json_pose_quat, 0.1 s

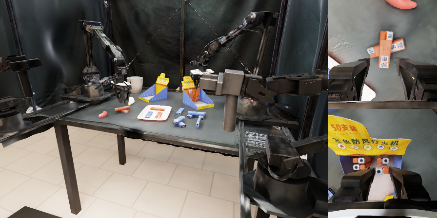R 195 -175 100, 24 26 -94, 72 -69 -1, 24. L -115 173 55, 0 0 -100, 49 87 0, 45. Camera -979 -378 350, 89 33 -32, 35 -94 0
{"right": {"position": [0.195, -0.175, 0.100], "rotation": [0.074, -0.906, -0.384, -0.162], "gripper": 0.024}, "left": {"position": [-0.115, 0.173, 0.055], "rotation": [0.002, -0.254, -0.967, -0.001], "gripper": 0.045}}

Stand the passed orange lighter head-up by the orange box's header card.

{"right": {"position": [0.194, -0.178, 0.097], "rotation": [0.070, -0.907, -0.384, -0.158], "gripper": 0.000}, "left": {"position": [-0.113, 0.179, 0.054], "rotation": [0.003, -0.254, -0.967, -0.008], "gripper": 0.046}}
